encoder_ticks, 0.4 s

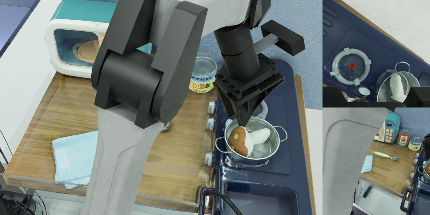R joints -23 118 100 -64 21 32, 347 -186 93, -3 -38 -93, -83 -51 23, 39. Camera -179 -133 658, 68 12 -73, 17 -99 0
1791,3394,3180,1324,2287,2415,39

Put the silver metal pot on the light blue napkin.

1781,3381,3145,1362,2282,2399,39
